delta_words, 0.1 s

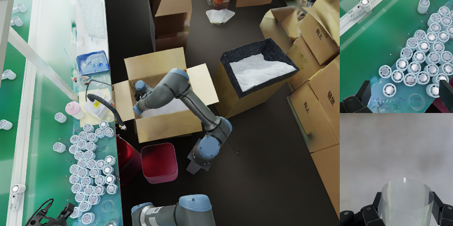R -155 1586 761, 20 98 2, -13 0 99, 63. L -463 949 -75, -39 87 29, 59 -1 81, 87. Camera 1359, 0 92 38, 100 0 0

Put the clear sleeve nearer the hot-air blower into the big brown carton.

R down 18 tipaway 0 open 25
